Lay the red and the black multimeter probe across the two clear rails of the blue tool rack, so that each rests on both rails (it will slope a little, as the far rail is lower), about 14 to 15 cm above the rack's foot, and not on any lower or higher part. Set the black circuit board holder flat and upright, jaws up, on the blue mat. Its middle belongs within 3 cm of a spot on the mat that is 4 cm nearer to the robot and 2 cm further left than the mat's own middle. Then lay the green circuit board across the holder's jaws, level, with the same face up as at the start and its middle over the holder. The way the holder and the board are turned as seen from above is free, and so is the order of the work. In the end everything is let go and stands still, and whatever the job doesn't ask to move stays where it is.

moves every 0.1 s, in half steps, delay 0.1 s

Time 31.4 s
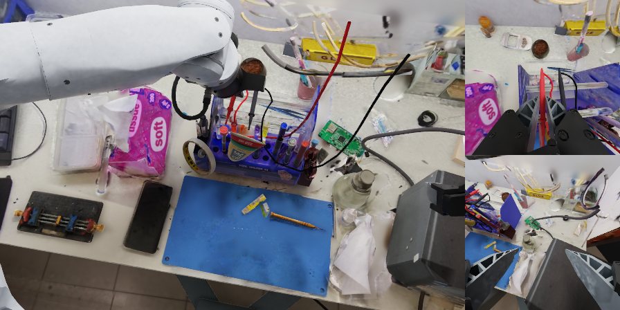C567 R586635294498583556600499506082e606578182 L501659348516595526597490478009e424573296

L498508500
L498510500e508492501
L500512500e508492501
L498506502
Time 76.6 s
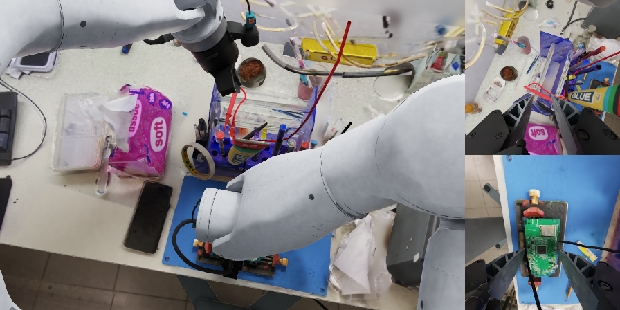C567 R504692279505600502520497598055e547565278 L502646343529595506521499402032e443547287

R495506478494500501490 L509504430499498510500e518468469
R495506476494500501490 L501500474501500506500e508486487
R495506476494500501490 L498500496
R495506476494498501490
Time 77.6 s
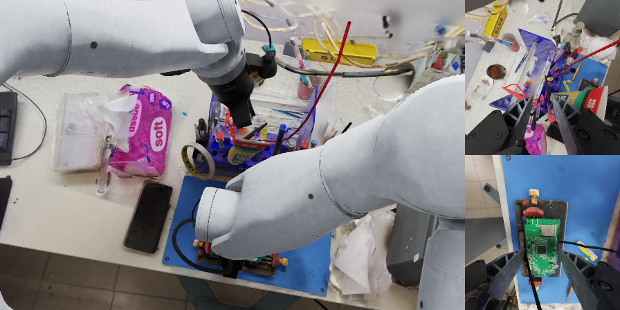C567 R504692279506600502520497598055e547565278 L505647332524597505522500402032e447540281

R495506476492500501490
R495506476492500501490
R495506478494500501490
R495506476
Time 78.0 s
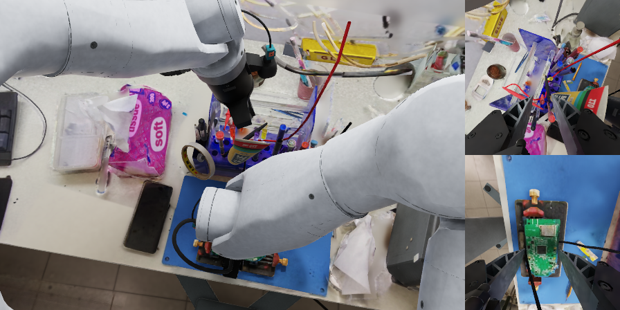C567 R504692279506600502520497598055e547565278 L505647332524597505522500402032e446540281

R495506476494500501490
R495506476494498501490 L500506498499500492500
R495506476494498501490 L501514496496502486500
R495506476494498501490 L498514496497502490500
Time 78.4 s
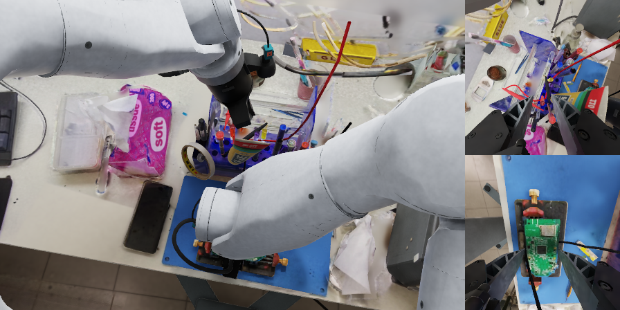C567 R504692279506600502520497598055e547565278 L506647332527596506521500402032e446541282

R495506476494498501490 L499512494497502490492
R495506476494500503490 L501514494496504486492
R495506476494500503490 L499516494496504486500
R495506476494498501490 L499516492494502487500
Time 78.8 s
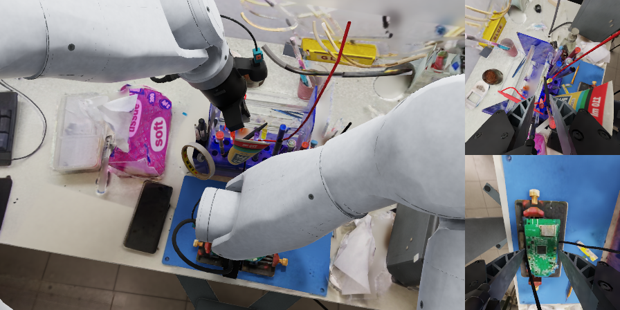C567 R504692279506600502520497598055e547565278 L506650332535594503519497402025e441543283

R495506478494498501490 L501512492494502489500
R495506478494500501490 L499508494497502494500
R495506476494500501490 L501508496497502494495
R495506478494500501490 L501510496497502490495
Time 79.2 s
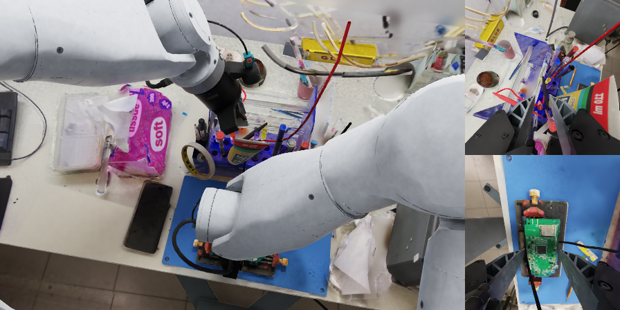C567 R504692279505600502520497598055e547565278 L505652331542591501517493402024e437545285

R495506478494498501490 L499510496497502490500
R495506476494498501490 L499510494497502492500
R495506476494500501490 L501510494497502492500
R495506476494500501490 L501510494497502492500
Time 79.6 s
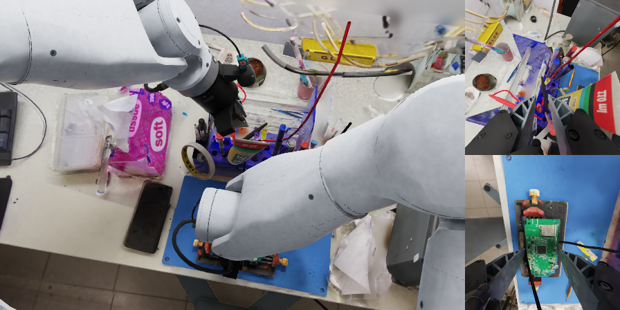C567 R504692279506600502520497598055e547565278 L506654330547588499515491402021e435548286

R495506478494498501490 L501508494497502492500
R495506478492498501490 L501508494497502492500
R495506476492500501490 L499508494497502492500
R495506476494500503490 L499510494497502492500
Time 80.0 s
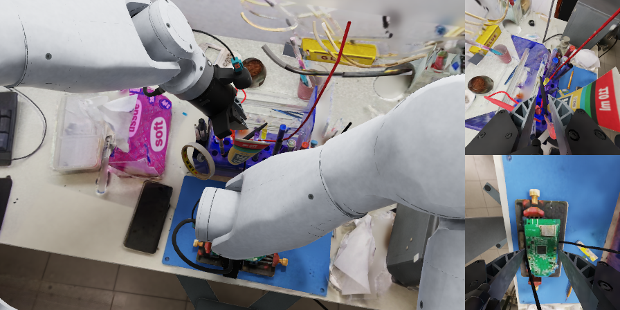C567 R504692279506600502520497598055e547565278 L506655330551586497513489401021e433549287

R495506478 L501510496497502490500
R495506478494500501490 L501508496497502492500
R495506476494500501490 L500504498
R495506478494498501490
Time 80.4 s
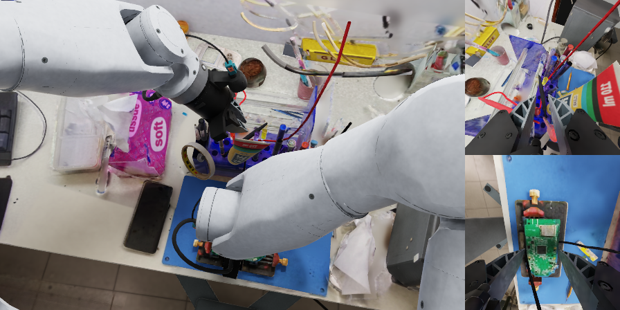C567 R504692279505600502520497598055e548565278 L506657329556583495511487402021e431552289

R495506476494498501490
R495506476494500501490
R495506476494500501490
R495506476494498501490
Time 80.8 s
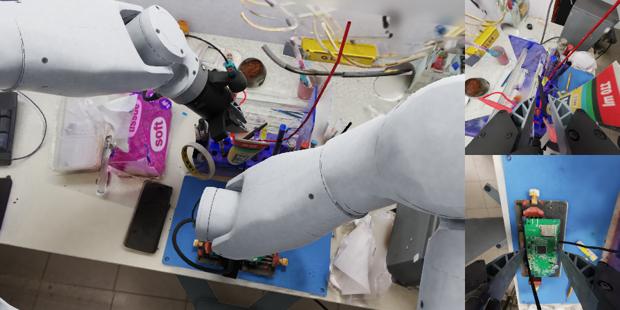C567 R504692279506600502520497598055e547565278 L506657329556583495511487402021e431552289

R495506476494498501490
R495506476494498501490
R495506476494498501490
R495506476494500501490
R495506476494500501490
R495506476494498503490
R495506476494498503490
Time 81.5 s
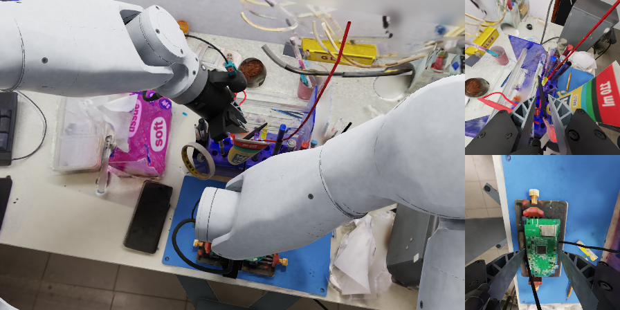C567 R504692279506600502520497598055e547565278 L506657329556583495511487402021e431552289

R495506476492500501490
R495506476492500501490
R495506478494500501490
R495506476
